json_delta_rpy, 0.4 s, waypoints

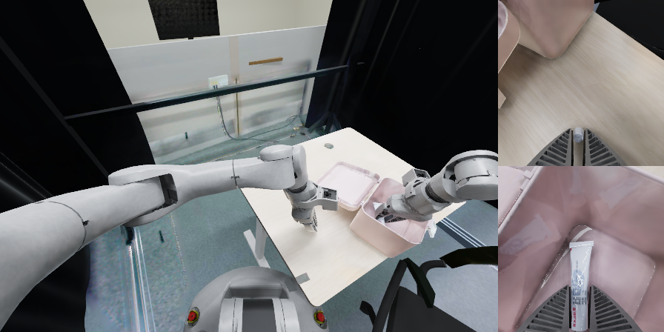R 393 -448 36, 26 -5 -96, -32 -95 -4, 24. L 363 -200 27, -3 -40 -92, -95 30 -10, 13. Base. Camera 53 25 628, 71 0 -70, 0 -100 0

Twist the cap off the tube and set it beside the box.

{"right": {"position": {"x": 2.1, "y": -0.4, "z": -8.1}, "rotation": {"roll": -0.2, "pitch": 0.5, "yaw": -0.2}, "grip": 0.16}, "left": {"position": {"x": -0.3, "y": -1.0, "z": -1.7}, "rotation": {"roll": -0.7, "pitch": 0.4, "yaw": -0.1}, "grip": 0.07}, "base": {"forward": -0.1, "left": -0.1, "turn_left": 0.0}}
